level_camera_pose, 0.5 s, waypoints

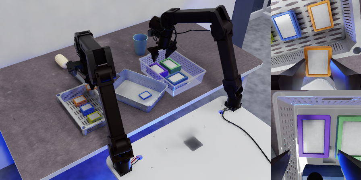R 127 852 1279, -14 99 5, 82 9 57, 76. L -201 861 1075, 4 100 -3, -35 4 94, 38. Camera 955, 0 64 77, 100 0 0
R532713570486599505582509557076 L450715519504600497465504594038

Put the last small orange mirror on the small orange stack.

L434714515501600499443501582028
